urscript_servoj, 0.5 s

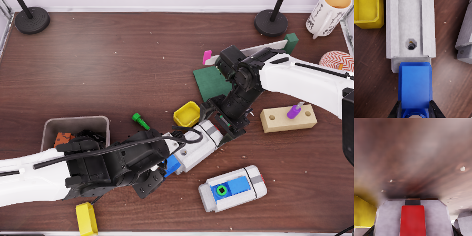R joints 34 127 92 -56 -34 86, 283 -92 39, -33 44 -83, -79 -61 -1, 74. L joints -66 97 62 -28 -5 -12, 174 43 90, 27 -39 -88, -80 -59 2, 29. Camera 3 0 723, 43 0 -90, 0 -100 0
servoj([0.5964, 2.2127, 1.6012, -0.9815, -0.5896, 1.5023]) # right
rq_move(55) # right
servoj([-1.1543, 1.6898, 1.0855, -0.4830, -0.0912, -0.2033]) # left
rq_move(175) # left

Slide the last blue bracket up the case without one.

rq_move(168) # right
servoj([-1.1464, 1.7075, 1.0792, -0.4593, -0.0996, -0.2034]) # left
rq_move(255) # left
